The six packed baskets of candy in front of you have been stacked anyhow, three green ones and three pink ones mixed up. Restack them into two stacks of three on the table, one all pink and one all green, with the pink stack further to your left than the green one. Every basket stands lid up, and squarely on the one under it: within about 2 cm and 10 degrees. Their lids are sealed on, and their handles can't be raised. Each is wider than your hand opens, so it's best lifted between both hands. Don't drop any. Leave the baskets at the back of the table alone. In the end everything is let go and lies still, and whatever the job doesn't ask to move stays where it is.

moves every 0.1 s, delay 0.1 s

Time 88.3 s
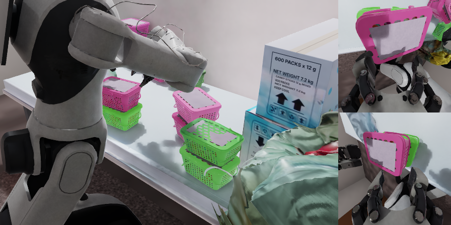C529 R465646588455577545570562464056e513592484 L433648607536590476575457449081e352537607

R492501507 L492502508500496500500
R493501507500498500500 L492501507500497500500
R494500506 L493501506501497500500
R495501505 L495501505
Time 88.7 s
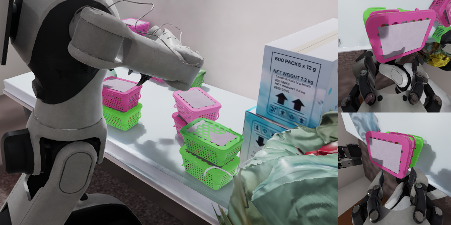C529 R462647590454577545570562466056e511592487 L430648610537590478577457453081e351536605

R495501504501499499500 L495501504500498500500
R496501504 L495501505500497501500
R495501504501498500500 L494501505
R496501503 L496501504
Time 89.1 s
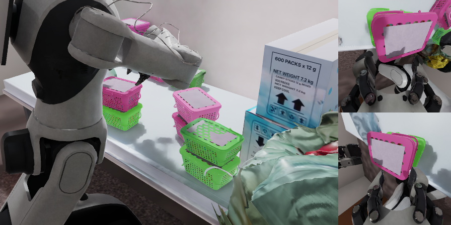C529 R460647592454577545571562467056e510592489 L429648611537590479579457455081e351535604

R498501501 L498501503
L499501501
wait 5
R500511499500503500500 L501512504500502499500
R501522498500506500500 L503524506500505499500
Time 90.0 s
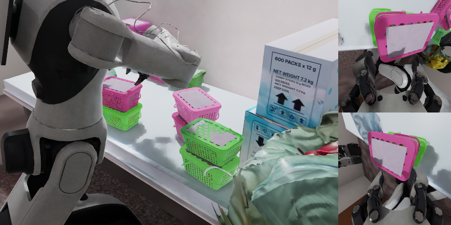C529 R459647592454576545571562468056e509593489 L428649612537590479579457455081e351535605

R500529497499505500500 L502529503499504501500
R498530498 L502529501
R496522501 L503521498
R494515503 L505514495
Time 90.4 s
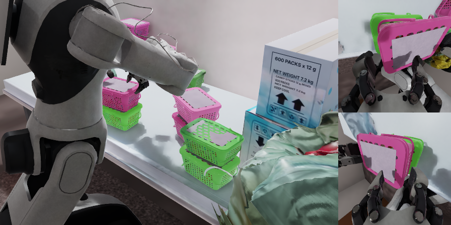C529 R459658592456577547570562464056e506597488 L429660613536590477577457452081e356541611

R491505507 L509506494
R489501507 L510502493
R488499508 L512499492
R489500508 L515497491
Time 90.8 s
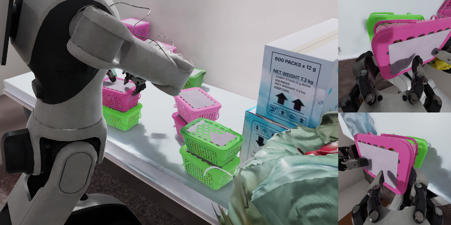C529 R455660594456577547570562464056e503598491 L432663611535591477577458452081e358543613

R491492506 L512490492
R490483504 L512482491499502497500
R490472503e501498501 L511473493499502497500
R490465503502498502500e503496501 L510469494499501497500
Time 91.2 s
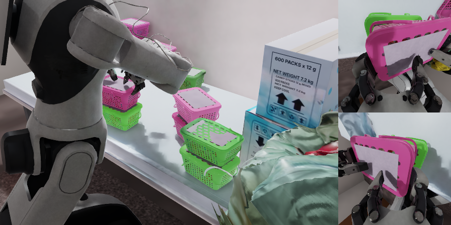C529 R455659595458579546570560461057e502598492 L433660611534592479578460452082e357543613

R491474504502499502500 L510478494499501497500
R491486503502499502500 L510490493499502497500
R490492502502498502500 L509495492498502498500
R490492502502498502500 L509495492498502498500
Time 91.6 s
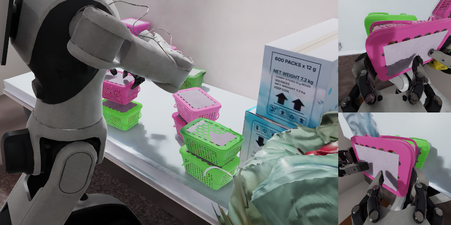C529 R455653596459578546570560461058e503597492 L433654611534592479578460452082e355540610

R490492502502498502500 L509495493499501497500
R491492502502498502500 L509496493499501497500
R490492502502498502500 L508496492498502498500
R490492502502498502500 L508496492498502498500
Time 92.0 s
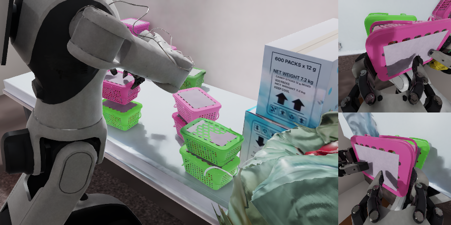C529 R455653596459578546570560461058e503597492 L433654611534592479578460452082e355540610

R490492502502498502500 L509496493499502497500
R490492502502498502500 L509496493499501497500
R490492502502498502500 L509496492498501498500
R492479502 L510483491498502498500
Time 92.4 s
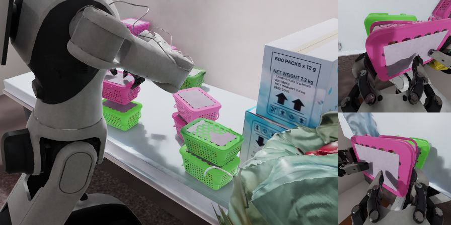C529 R455653596459578546570560462058e503596492 L433654611534592479578460452082e355540610

R493467501 L511470492499502497500
R504453498502501502500 L524456490499504497500
R513447493502503502500 L534450486499506497500
R521457492503503501500 L542461485500507496500
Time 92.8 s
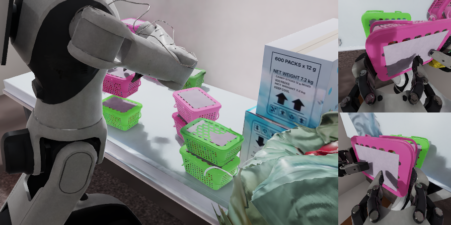C529 R458642594459578547569560459058e507594490 L436643610533592478578460452083e353538608

R521471490503503501500 L542475484499507496500
R521479488501503501500 L542481481498508497500
R511484493502501502500 L530486485498506497500
R512487493502502502500 L531490486498506497500
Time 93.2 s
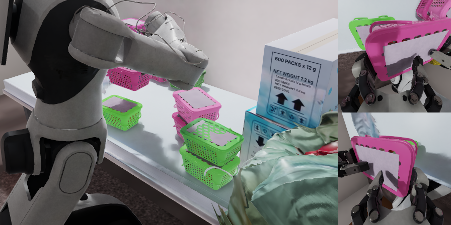C529 R469634590463578550566560455058e514591484 L448635607532592476575460447083e356542612

R517490490502503502500 L536494483498507498500
R523490489502504501500 L543493482499508497500
R512491493 L531493485499507497500
R512491492502502501500 L531493484498507497500
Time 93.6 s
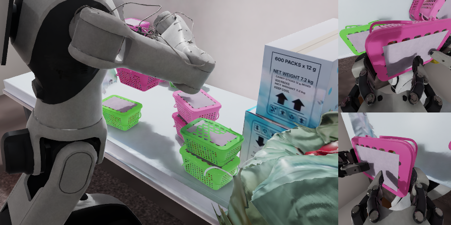C529 R481632585467578552563560450059e518590477 L461634603531592474570460441083e366549619

R516491489502503502500 L536494482498507498500
R522491488502504502500 L541493480498508498500
R512491493502501501500 L530493484498506498500
R512491492503501501500 L530493483498506498500
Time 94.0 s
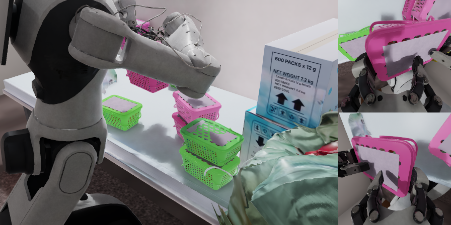C529 R491632580470579554559560446059e521590469 L473633600529591472566459437083e377556624

R516491489503503501500 L534494481499508498500
R521491487502504501500 L540493478499509497500
R511492493502502501500 L528493482498506498500
R510492492502502502500 L528493481498506498500
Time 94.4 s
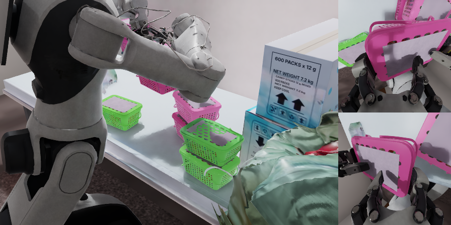C529 R501632575475578557556560442059e523590462 L485633596527591470561459432083e390561627

R514491488502503502500 L532494478498508499500
R520491485502504501500 L538494475498509498500
R510491491503502501500 L526494480498507498500e529511498
R510491491503502501500 L525494480498507499500e529510497
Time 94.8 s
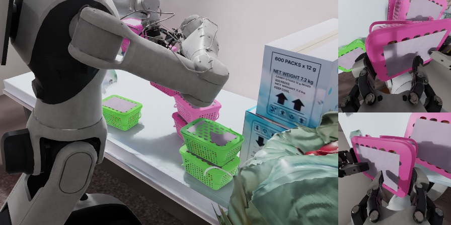C529 R511631569479578558551560438059e524589455 L496633591525591468556459428083e403565627

R514492488502503501500 L531494477498507499500
R520491485502504501500 L537493474499508498500
R510491492503502501500 L525494479498507499500
R510493491503502501500 L525495479498507499500
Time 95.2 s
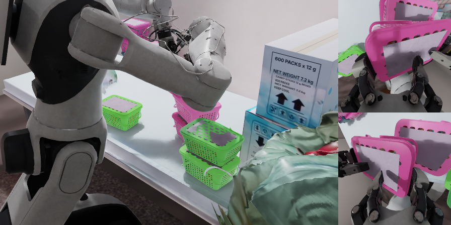C529 R520631563483578560546560435059e524589448 L507632585523591466551459424083e415568625

R514494488502503501500 L530497476498508499500
R518495486502504500500e501494482 L534497473499509498500
R515498488503503500500 L530500475499508499500
R514501489503503500500 L529503476498507499500
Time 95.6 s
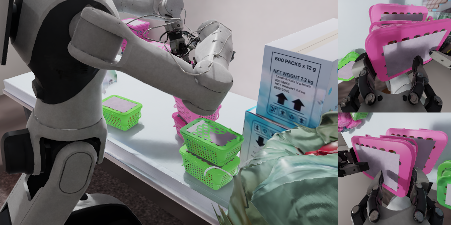C529 R529632556488578561541560431059e524588441 L518633580520591464544459420083e427568622

R506505495 L519507480498505499500
R499508501 L510510485498504499500
R496505503 L503507491498503500500
R495501501 L500504493
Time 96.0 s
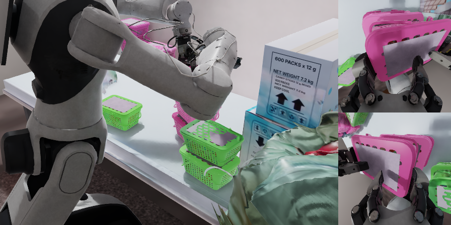C529 R534636552490578562539560430059e523589437 L524637577519591463540459418083e435570618

R498499495 L497500498
R501498490 L495499504
R504499486 L493498510
R507499485 L493499514
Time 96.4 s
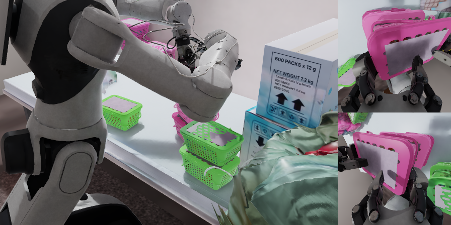C529 R534636550488577563540562433057e523588435 L523638578518590461539457418081e434570618

R505490490 L495489509
R502479496 L497479504
R502468500 L501468500
R502464500 L502464500
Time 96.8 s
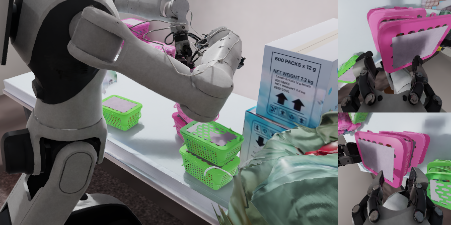C529 R535631546488577563540562432056e523586432 L520633581517591461539458418081e432568620

R502476500 L502476500
R502491500 L501490500
L499498499
hold
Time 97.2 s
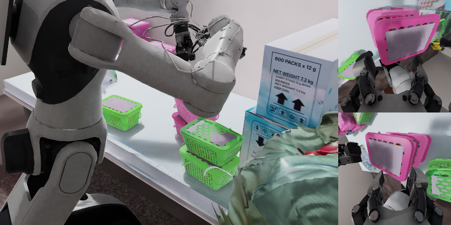C529 R535624546488576563540562433056e524583432 L521626581518590461539457418081e432565620

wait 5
R491493503500498500505 L492493503500498499500
R483487507500496499505 L483487506499497499500
R473490512501493497507 L474490510499496499500
R468495514501491497505 L468496511498496500500
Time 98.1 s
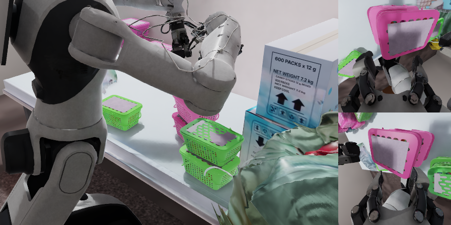C529 R531621548487577563543562434061e525583433 L516623583520590461541456420081e425564623

R466499513500491497500 L466500512498496500500
R467500513501491497506 L467501513498495500493
R466501513501491497505 L466502512498495500493
R467502513501491497500 L465504512499495500500
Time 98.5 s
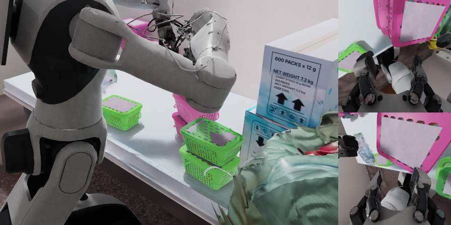C529 R518621553482577561553560440068e526583437 L503622588523589460546454424077e410563627

R478501509501494498500 L478503508499497500500
R479502509501494498507 L478503508499497500500
R473503511501492497507 L471503509499496499500
R465503513501490497500 L465504513499495500500
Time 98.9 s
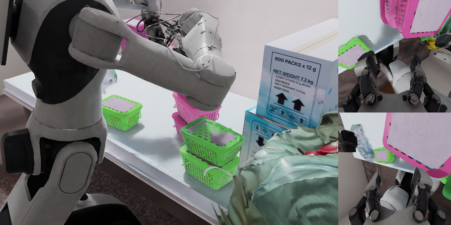C529 R507622556479577560560559446073e526584442 L492622592525588459550452428075e398562628

R478501509501494498500 L478503507499497500500
R479501508502494498508 L478503508499497500495
R473502510502492497508 L471503509498496499495
R465503512501490497505e501497519 L465504513498495500500
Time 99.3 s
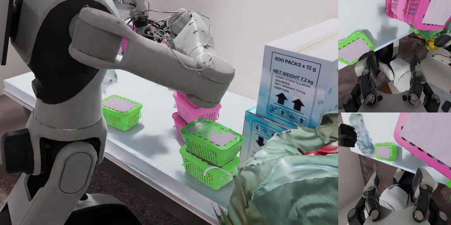C529 R497623560475577559568557453080e526585447 L481623595528587459553450431072e385558626

R478502508501494498500e502496513 L477503508499497500500
R480501508501494498507 L478503508499497500500
R475502511502492498507 L471504509498496500500
R468502514502490497500 L464505513499494500500
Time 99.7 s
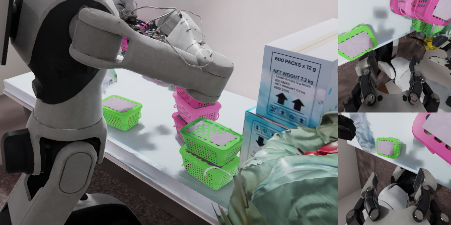C529 R487624563472577557574556462087e526584453 L471624599531585458556448435070e373553623

R481502509501494498500 L476504507499496500500
R481502509501494498506 L477504507499497501495
R477503512501492498506 L471504509498496500495
R469502514502490498500 L464505512498494500500
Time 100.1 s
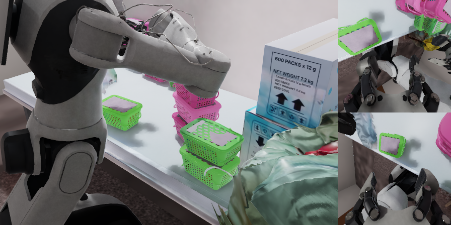C529 R477625567468577555579554470093e526584460 L460624603534585459559447440067e363547617

R482502510501494498500 L476504507499496500500
R481503509501494498507 L477504507499497500500
R476504512502493497507 L471505508499496500500
R469504514502491497500 L464507512498494501500
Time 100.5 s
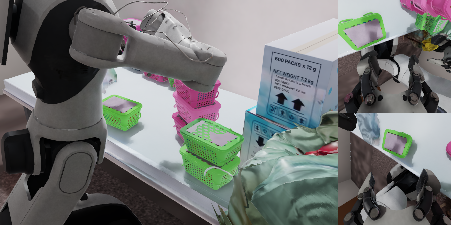C529 R468626571465577553583552479099e524584468 L449625607537583459562445444066e356542611

R481503510502494499500 L477505507498496500500
R483508509501494499507 L478510508499496500500
R479515511501493498507 L473515509499496500500
R472518511502492498500 L467520512499494501500
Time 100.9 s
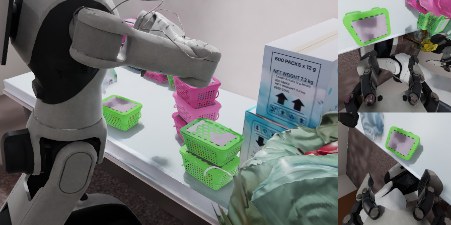C529 R461628575462577551586550488104e522584474 L441627609540582459564443448066e351538606

R483512507501495499500 L479513507499496500500
R488518505500496499500 L484519505
R488527506501496499500 L485528506499498500500e508499508
R484534505501496499500 L481534505499496501500e509501510
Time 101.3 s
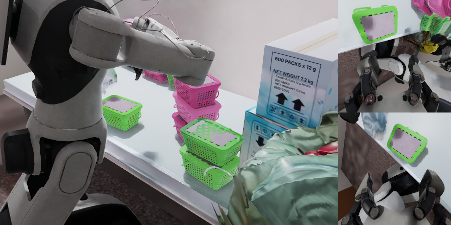C529 R454634578460577549587548496108e518586480 L432634612542582461566442451066e349536603

R490521503 L486522502
R495522501 L493524500
R497530502 L498532502
R496539500499499500500e488521498 L495538500
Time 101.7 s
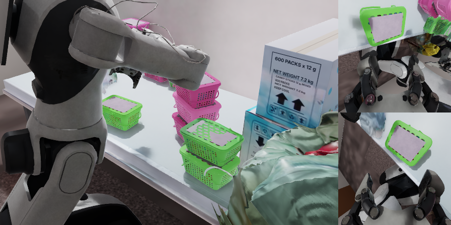C529 R450646580459577549588547500108e515591482 L427646614544581462567442454066e353537607

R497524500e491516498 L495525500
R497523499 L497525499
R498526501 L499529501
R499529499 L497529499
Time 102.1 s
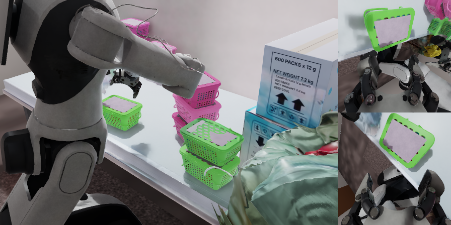C529 R449657580459577548588547500108e511597481 L427657614544581462568442454066e357542612

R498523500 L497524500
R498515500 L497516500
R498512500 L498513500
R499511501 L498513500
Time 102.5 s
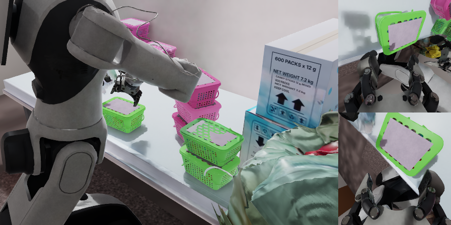C529 R449665579459577548588547500108e509600481 L427665614543581461568442454066e361546616

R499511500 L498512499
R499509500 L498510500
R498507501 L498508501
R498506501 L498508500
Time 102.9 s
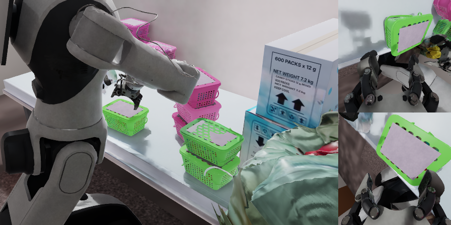C529 R449669579459577548588547500108e508601481 L427669614543581461568442454066e363549617

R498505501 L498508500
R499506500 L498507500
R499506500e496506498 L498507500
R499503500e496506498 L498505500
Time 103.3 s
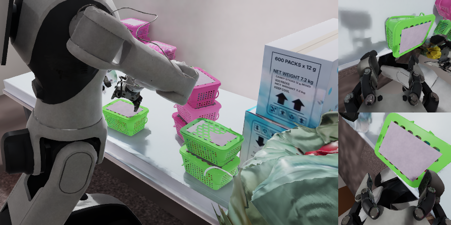C529 R449672580459577548588547500108e507602481 L427671614543581461568442454066e364550618

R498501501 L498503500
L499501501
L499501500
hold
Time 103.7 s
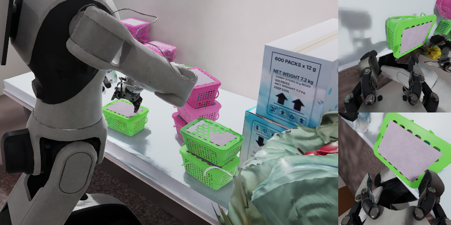C529 R449673580459577548588547500108e507603480 L426672614543582461568442454066e365551619

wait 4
R506497490 L507498491
R513495481 L515497481
R519502475 L522501473499501499500
R520509474 L524507472
R516510479501501500500 L519507476
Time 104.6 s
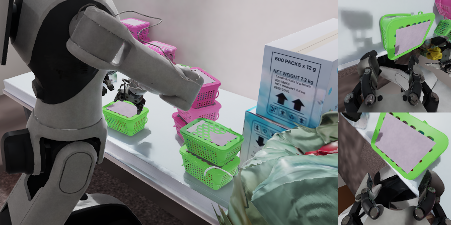C529 R454673572458577548588548500108e510603474 L432673607543582462568443454066e366552619

R508520489e497509487 L508518486
R500531496 L502530495
R498525498 L499523498
R497517500 L500516498
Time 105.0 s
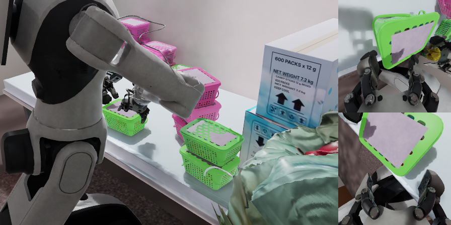C529 R457681568459577549588548500108e510606469 L436681602543581461567442454066e371558622

R496515503 L504515498
R493511504 L507510493
R491505505 L510503492
R490500507 L512500491
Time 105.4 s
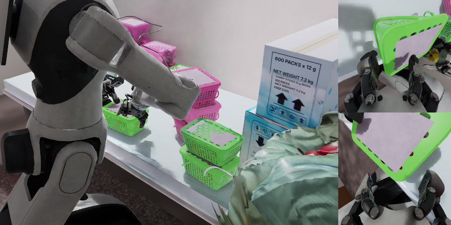C529 R455686570458577549588548500108e507608471 L437686601543582461568443454066e374562623

R490500507 L514498490
R492493505 L511490492
R493486503 L511483493
R493475503 L511473495499501498495
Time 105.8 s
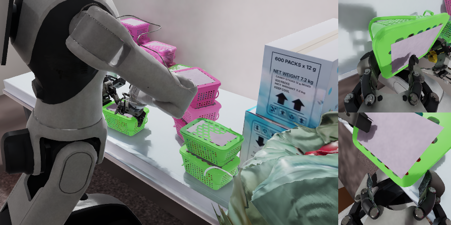C529 R453685572460578549588547498109e506608473 L439686599541583462569444454066e375562623

R495468503e505497497 L510467496499501497495
R495477503e502500497 L510476496499501497500
R494489502 L510489495499501497500
R493497500 L509494494498501497500
